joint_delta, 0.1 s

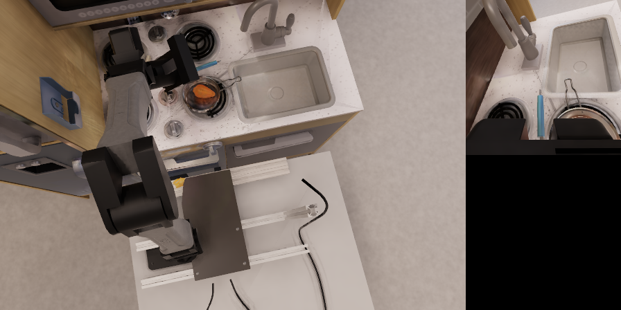R joints 2 103 70 -30 50 81, 412 -87 159, 32 -76 -57, -93 -14 -33, 2. Camera 24 -116 901, 21 -4 -98, -20 -98 0

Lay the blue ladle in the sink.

R369433482563403283498
